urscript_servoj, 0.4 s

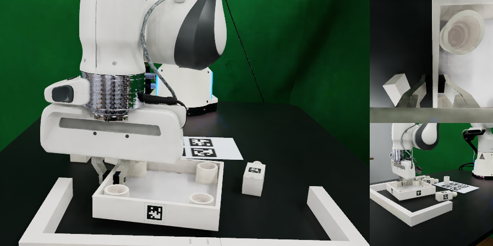R joints -8 33 -7 -127 13 162 31, 516 -150 35, 0 0 -100, 21 98 0, 6. Camera 1087 -109 289, -95 10 -28, 9 99 5
servoj([-0.1359, 0.5679, -0.1177, -2.2222, 0.2234, 2.8239, 0.5376])
rq_move(236)

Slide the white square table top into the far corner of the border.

servoj([-0.1091, 0.6609, -0.0980, -2.0331, 0.1741, 2.7245, 0.5064])
rq_move(255)
